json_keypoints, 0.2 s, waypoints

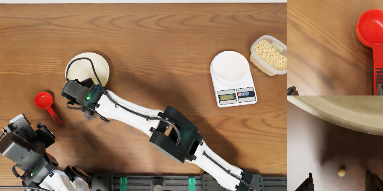R 274 222 34, 23 15 -96, 52 -85 -1, 37. L 164 410 115, 59 44 -67, 60 -80 0, 58. Camera 27 36 894, 32 1 -95, 1 -100 -1
{"right": {"points": [246.0, 203.3, 149.7, 259.0, 246.0, 34.7, 288.7, 197.3, 34.1]}, "left": {"points": [93.1, 357.1, 196.0, 187.7, 378.7, 115.2, 140.6, 441.4, 114.9]}}

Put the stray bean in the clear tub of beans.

{"right": {"points": [248.3, 204.2, 123.8, 260.2, 243.8, 7.7, 289.5, 195.7, 7.9]}, "left": {"points": [93.2, 357.1, 195.8, 187.4, 379.1, 115.0, 140.8, 441.2, 114.8]}}
